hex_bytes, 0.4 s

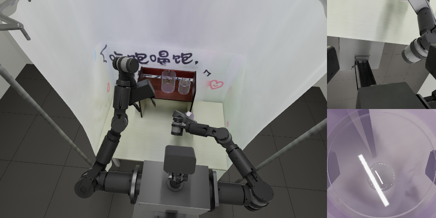R 210 1170 710, 35 79 50, 82 -1 -57, 85. L -74 832 580, 35 93 -9, 93 -33 16, 85. Camera 1310, 2 83 56, 100 -2 0

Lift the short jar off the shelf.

8D57F8647800800800013800800800800800800007
